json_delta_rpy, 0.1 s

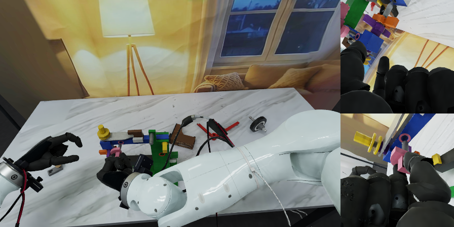R 395 154 214, 86 3 -51, 2 -100 -2, 11, tips 21 -135 196, 28 -138 192, -1 -111 118, 8 -116 107, 22 -114 97. L 419 282 220, 5 -96 -27, 100 3 6, 29, tips -14 137 198, -4 164 191, -10 125 107, -2 127 93, 8 125 80. Camera 77 -4 704, 72 -1 -70, -4 -100 -2

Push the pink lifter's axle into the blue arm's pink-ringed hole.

{"right": {"position": {"x": 2.1, "y": -0.2, "z": 0.3}, "rotation": {"roll": -0.1, "pitch": 0.0, "yaw": 0.1}, "grip": 0.00}, "left": {"grip": 0.35}}
